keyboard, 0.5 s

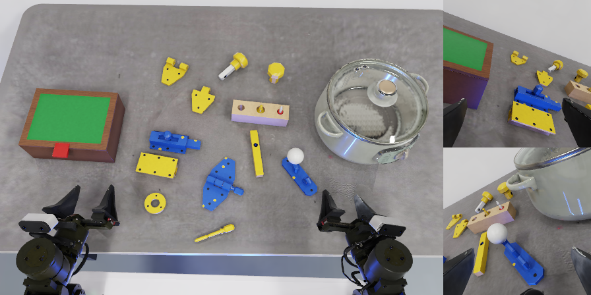R 266 764 227, -17 28 95, 88 48 1, 88. L -263 741 232, 21 20 96, 91 -39 -12, 88. Camera 882, 1 91 41, 100 -1 0

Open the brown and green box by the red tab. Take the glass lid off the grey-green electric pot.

R> d7 r42 w18 k4 q5 l10 x17 L> a23 w12 k6 q1 j10 x11
